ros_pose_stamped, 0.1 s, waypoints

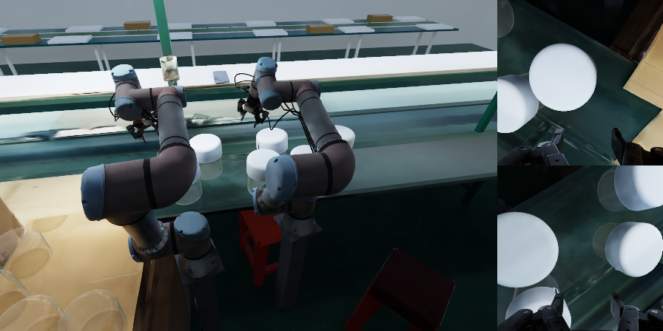R 352 -149 361, 38 6 -92, 68 66 32, 60. L 405 278 358, 24 -12 -96, -24 95 -18, 60. Camera -662 319 969, 72 -33 -61, -41 -91 0
right_pose: {position: {x: 0.3522, y: -0.1494, z: 0.3614}, orientation: {x: 0.399, y: 0.896, z: 0.104, w: 0.165}}
right_gripper: {position: 0.0601}
left_pose: {position: {x: 0.4053, y: 0.2779, z: 0.3576}, orientation: {x: -0.134, y: 0.981, z: -0.079, w: 0.113}}
left_gripper: {position: 0.0595}

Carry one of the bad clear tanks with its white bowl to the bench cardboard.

right_pose: {position: {x: 0.3498, y: -0.1289, z: 0.3503}, orientation: {x: 0.452, y: 0.872, z: 0.117, w: 0.149}}
right_gripper: {position: 0.0596}
left_pose: {position: {x: 0.4097, y: 0.2767, z: 0.3478}, orientation: {x: -0.155, y: 0.980, z: -0.090, w: 0.089}}
left_gripper: {position: 0.0596}
